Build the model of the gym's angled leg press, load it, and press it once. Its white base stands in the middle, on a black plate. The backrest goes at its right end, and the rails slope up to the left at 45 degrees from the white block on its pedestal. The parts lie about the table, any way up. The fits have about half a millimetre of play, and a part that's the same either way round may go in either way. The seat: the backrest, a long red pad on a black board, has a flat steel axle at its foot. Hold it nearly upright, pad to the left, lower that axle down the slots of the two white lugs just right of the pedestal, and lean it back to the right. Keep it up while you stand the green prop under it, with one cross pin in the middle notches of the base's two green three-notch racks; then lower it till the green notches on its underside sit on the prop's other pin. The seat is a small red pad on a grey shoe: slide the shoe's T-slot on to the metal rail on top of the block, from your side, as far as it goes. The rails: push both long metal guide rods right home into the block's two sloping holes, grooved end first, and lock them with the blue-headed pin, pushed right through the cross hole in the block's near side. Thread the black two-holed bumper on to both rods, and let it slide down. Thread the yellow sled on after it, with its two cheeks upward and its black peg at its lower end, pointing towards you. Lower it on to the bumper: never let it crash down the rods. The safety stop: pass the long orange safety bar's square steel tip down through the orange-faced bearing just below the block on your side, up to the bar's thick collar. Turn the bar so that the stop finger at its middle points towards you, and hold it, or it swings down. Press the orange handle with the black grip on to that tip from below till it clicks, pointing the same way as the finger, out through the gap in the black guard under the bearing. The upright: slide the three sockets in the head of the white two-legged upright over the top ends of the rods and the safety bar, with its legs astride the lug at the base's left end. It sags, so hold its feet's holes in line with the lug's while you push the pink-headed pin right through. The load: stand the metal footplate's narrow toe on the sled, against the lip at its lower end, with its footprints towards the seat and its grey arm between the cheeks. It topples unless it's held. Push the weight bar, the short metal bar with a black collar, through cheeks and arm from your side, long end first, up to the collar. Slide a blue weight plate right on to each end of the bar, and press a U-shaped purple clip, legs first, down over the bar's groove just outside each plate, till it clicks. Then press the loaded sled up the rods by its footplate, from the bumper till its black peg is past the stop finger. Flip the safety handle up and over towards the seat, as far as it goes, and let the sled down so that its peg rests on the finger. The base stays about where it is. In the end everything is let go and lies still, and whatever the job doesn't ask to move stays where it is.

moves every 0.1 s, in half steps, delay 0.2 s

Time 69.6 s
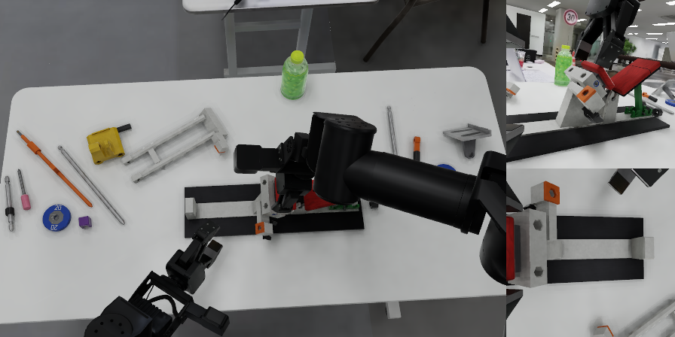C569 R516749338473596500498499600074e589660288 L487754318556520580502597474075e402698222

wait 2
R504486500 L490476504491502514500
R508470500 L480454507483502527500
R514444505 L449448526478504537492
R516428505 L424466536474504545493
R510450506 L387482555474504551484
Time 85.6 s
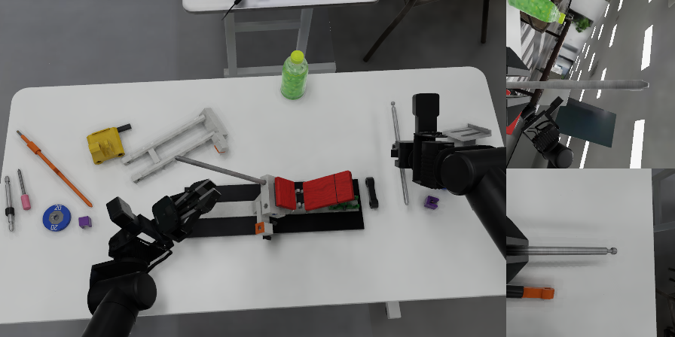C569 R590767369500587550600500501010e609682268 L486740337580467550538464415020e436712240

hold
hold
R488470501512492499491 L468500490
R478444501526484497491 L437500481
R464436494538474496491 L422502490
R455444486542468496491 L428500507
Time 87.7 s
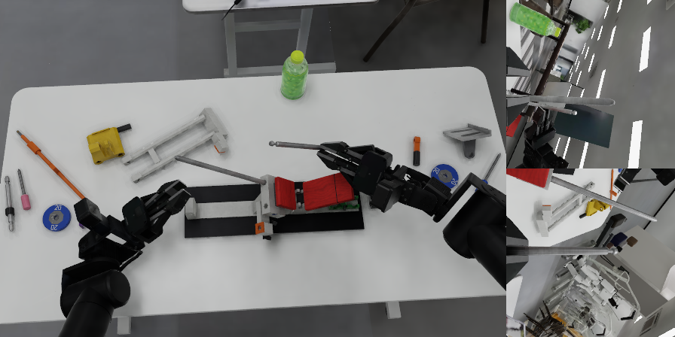C569 R537729352414518548525433570010e614687258 L470740336580467550539464415020e431710240

R433478481537450474491
R435478483537452472491
R435476481535452472491
R437478481537452470491
R437480481538454468491
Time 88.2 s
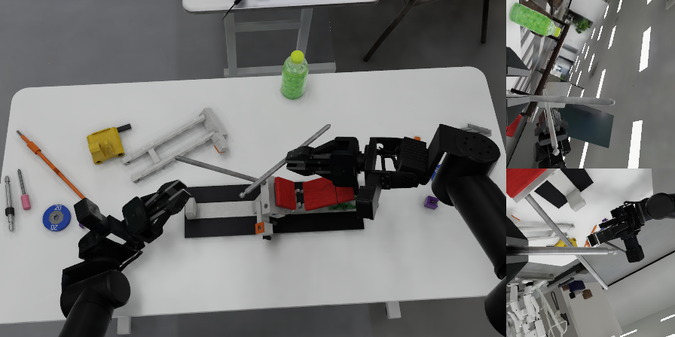C569 R520726345406531512478414545010e599681275 L470740336580467550539464415020e431710240

R439480481540456468491
R439482477540456466491
R461486484523474481491
R482490495508490496491
R502504498
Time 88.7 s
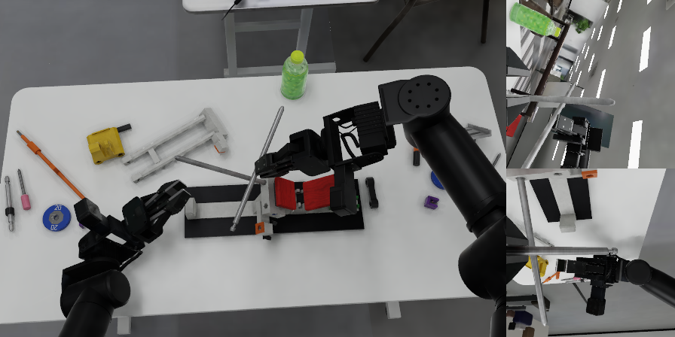C569 R506723339417556492444417502010e587670286 L470740336580467550539464415020e431710240

hold
hold
hold
hold
R480500491517484483491
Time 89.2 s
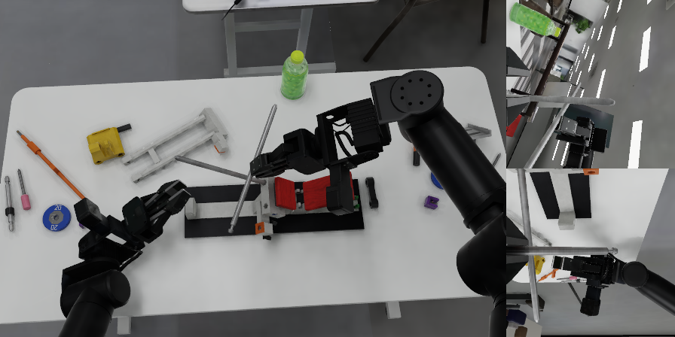C569 R505722339418557491443418499010e586668287 L470740336580467550539464415020e431710240

R461498480534468468491
R443486477544462464491
R447488477546462464491
R453492478546464464491
R453494478546466462491
R457496480548468462491
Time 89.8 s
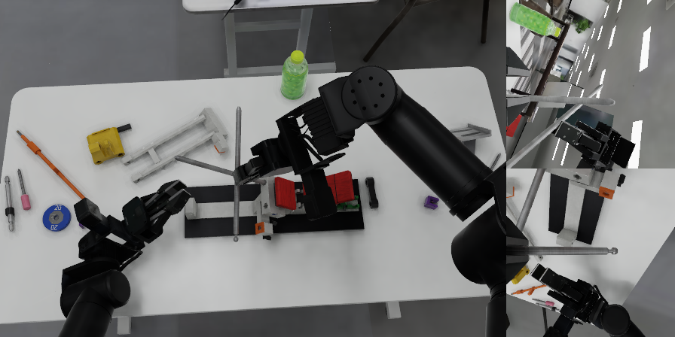C569 R497723335441580495428444460010e582662289 L470740336580467550539464415020e431710240

R459498480548470464491
R467500482550472464491
R471502483552472464491
R475504483552474464491
R481506485552476464491
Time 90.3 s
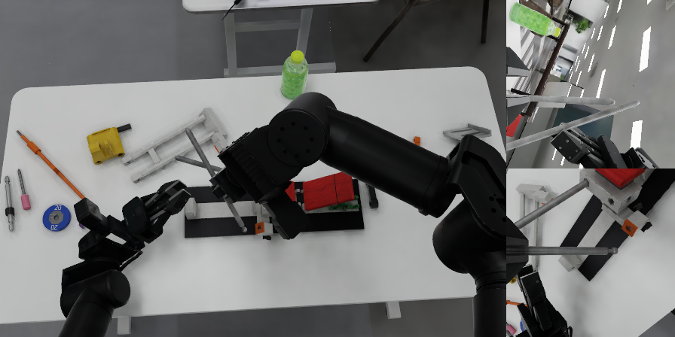C569 R490723332467593518429489430010e574657291 L470740336580467550539464415020e431710240

R489510487545480470491
R492510490541484474491
R506518494531488481491
R512526493523490487491
R514518497510496492491
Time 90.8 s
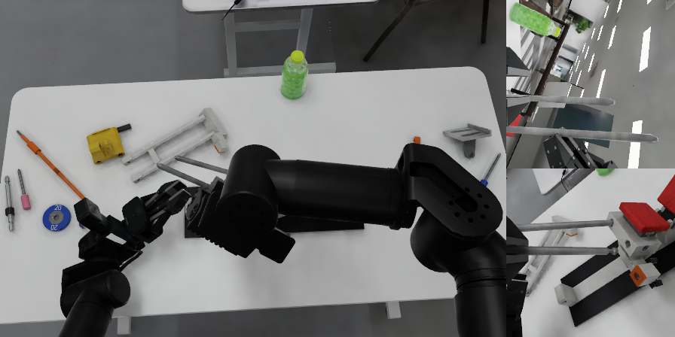C569 R487725330487583554447540425010e566656292 L470740336580467550539464415020e431710240

R504508496
hold
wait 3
R504504500
R508508498
R510508496502498500491
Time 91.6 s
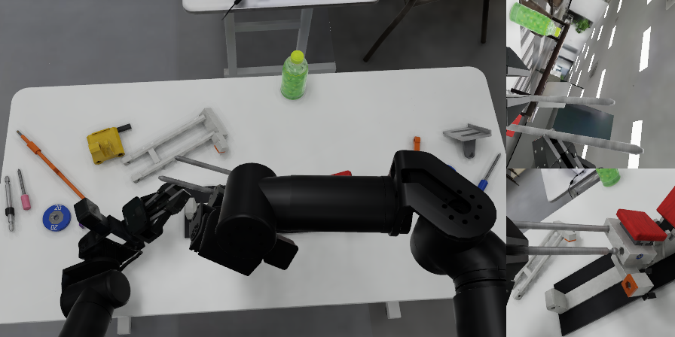C569 R488728329490579561453550427010e566658291 L470740336580467550539464415020e431710240

R508510496
R508510498
R510512500
R510510500
R508508500
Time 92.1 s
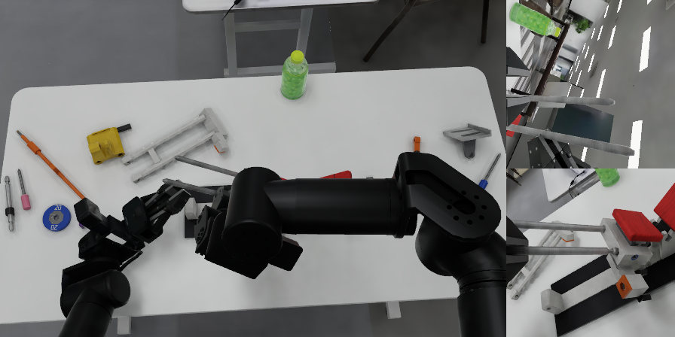C569 R490729329489578561453550427010e568659291 L470740336580467550539464415020e431710240

R504504500
hold
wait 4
R506506500
R512510501
R514514501
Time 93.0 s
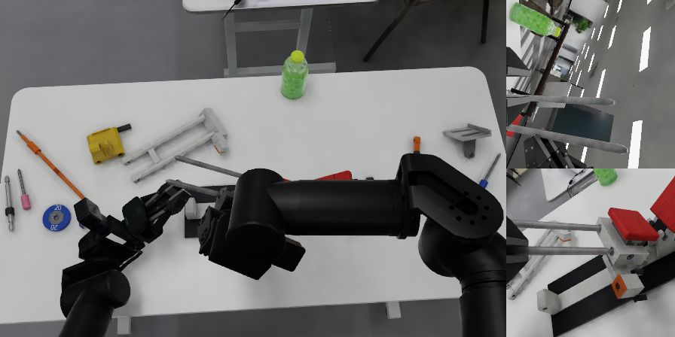C569 R491731329489578561453550427010e569660291 L470740336580467550539464415020e431710240

R512512501
R508508500
R508508500
R510510500
R510510500
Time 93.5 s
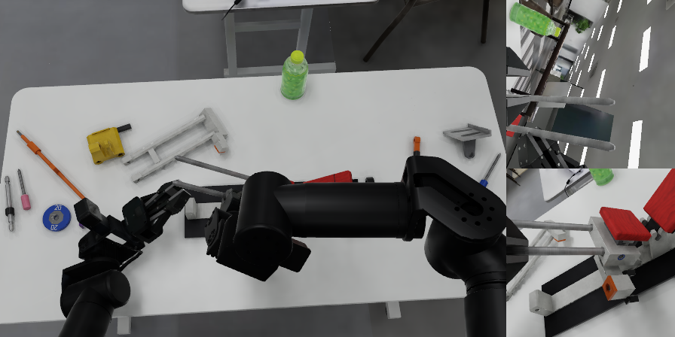C569 R494733329489578561453550427010e571661291 L470740336580467550539464415020e431710240

R510508500
R506504500
R504504500
R504504500
R504504500
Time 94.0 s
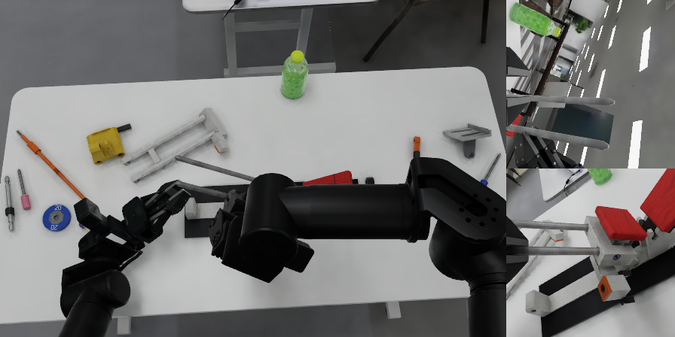C569 R495734329488578562453550427010e573662290 L470740336580467550539464415020e431710240

R504504500
R504504500
R504504500
R504504500
R504504500
R504504500
R504504500
R504504500
R504504500
R504502500500500500514
R502502500500500500512
R502502500500500500510
R494496500
R494494500
R494496498
R496496498
